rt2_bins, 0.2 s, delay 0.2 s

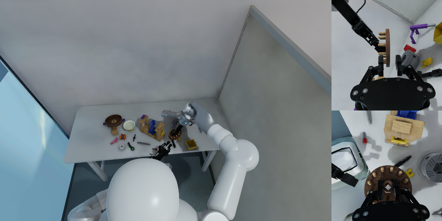R 541 -135 170, 6 34 -94, 95 -31 -5, 20. L 467 -99 142, 71 -67 20, -20 -46 -86, 20. Camera -57 -51 1142, 63 -3 -78, -3 -100 1

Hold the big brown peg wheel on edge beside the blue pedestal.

0 128 128 128 128 128 128 255 130 127 129 128 128 128 186
